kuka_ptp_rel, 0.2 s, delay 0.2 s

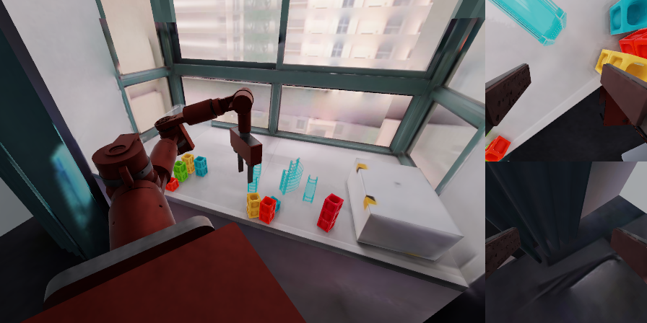R joints 113 -77 -85 -78 17 53 -9, 613 -404 -99, 76 1 -65, 1 -100 0, 94. L joints -3 24 -16 -101 -94 107 -31, 404 562 127, 3 0 -100, -7 -100 0, 70. Torso joints 480. Base. Head 58 33. Camera 78 45 589, 43 71 -55, 86 -52 0

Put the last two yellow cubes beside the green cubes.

L: PTP_REL {A1 0.67, A2 2.14, A3 -0.65, A4 -3.89, A5 -1.50, A6 0.01, A7 -1.54}
L: GRIP(69.9)
